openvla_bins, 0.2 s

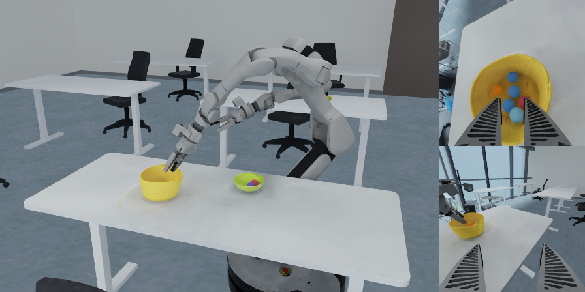R -24 -105 2160, -88 45 -16, -33 -32 89, 119. L -233 108 1839, -55 79 26, 48 4 88, 46. Camera 859, 0 -94 -34

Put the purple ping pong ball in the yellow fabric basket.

128 128 128 128 128 128 253 149 104 123 128 128 128 97
